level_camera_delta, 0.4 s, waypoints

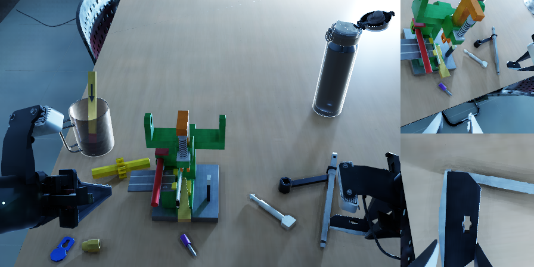R 270 541 404, -29 95 12, 17 -7 98, 28. L -127 387 338, 62 50 60, 78 -48 -41, 21. Camera 600, 0 65 76, 100 0 0

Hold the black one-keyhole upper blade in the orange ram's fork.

R383452502536462522472 L500500500500500500499
